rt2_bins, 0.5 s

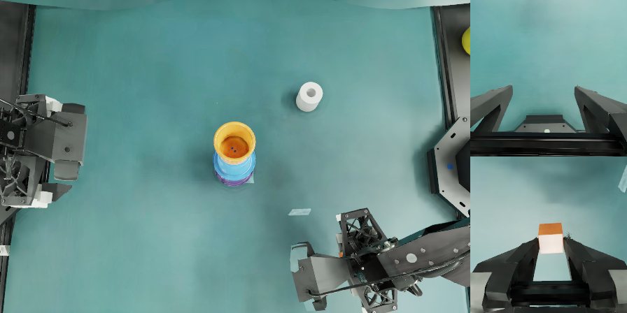R -155 -194 74, 1 -1 -100, 98 21 0, 24. L -7 255 168, -1 -25 -97, -100 3 0, 65. Camera -133 4 790, 21 -1 -98, -1 -100 0

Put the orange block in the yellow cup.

0 129 128 223 128 128 128 206 128 128 128 128 128 128 0
